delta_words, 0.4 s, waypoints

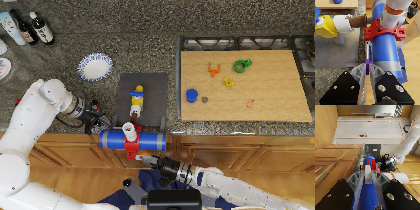R -126 967 288, -94 -1 34, 0 -100 -1, 14. L -271 941 425, 50 87 -4, -6 -1 -100, 9. Camera 1031, -6 87 49, 100 7 0

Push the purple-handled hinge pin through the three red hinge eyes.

R right 0 tipaway 0 close 14 L right 2 down 3 away 1 tipaway 0 close 9
